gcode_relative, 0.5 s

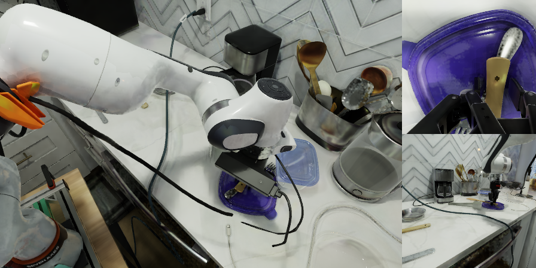R 543 -230 23, -4 -2 -100, -30 95 0, 38. Camera 237 -420 654, 38 51 -77, 80 -60 0

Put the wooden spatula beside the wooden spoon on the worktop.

G91 G1 X-0.6 Y0.2 Z0.0 A0.0 B0.0 C0.0 S33.6
